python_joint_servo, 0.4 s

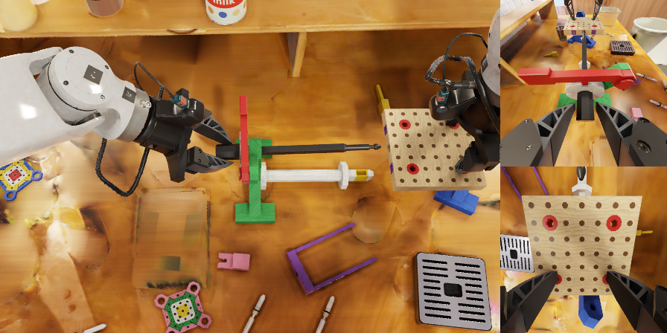R joints 48 -65 -87 -96 66 6 45, 416 -306 141, -1 0 -100, 100 -2 -1, 72. L joints -19 -45 47 -92 -70 -4 -41, 421 68 126, -1 -72 -69, -100 1 0, 44. Camera 94 39 784, 42 -1 -91, -4 -100 0
right.servo_j([0.838, -1.143, -1.527, -1.673, 1.151, 0.112, 0.785])
right.gripper.move(0.072)
left.servo_j([-0.324, -0.785, 0.828, -1.609, -1.221, -0.062, -0.724])
left.gripper.move(0.044)

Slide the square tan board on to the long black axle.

right.gripper.move(0.032)
left.servo_j([-0.319, -0.788, 0.825, -1.606, -1.225, -0.069, -0.721])
left.gripper.move(0.000)
